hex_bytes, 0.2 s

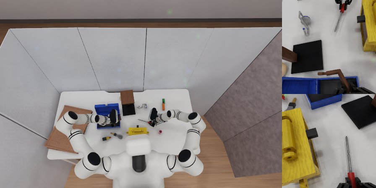R 105 1365 483, -40 91 13, 28 -1 96, 14. L -177 1321 475, 34 90 27, 10 25 -96, 15. Camera 1395, 2 87 49, 100 -2 0

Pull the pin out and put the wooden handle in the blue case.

7F1814836800800800FFF7767DC86B7B57F37E5FFF
